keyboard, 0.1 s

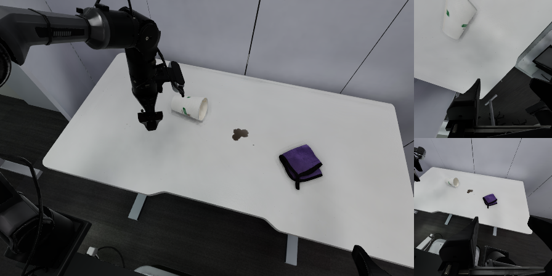R 267 343 15, 6 62 78, 100 -3 -5, 100. L -154 466 361, -13 99 -6, 29 -2 -96, 100. Camera 685, 0 86 51, 100 0 0

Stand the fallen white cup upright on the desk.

L> d11 f11 w17 i1 e4
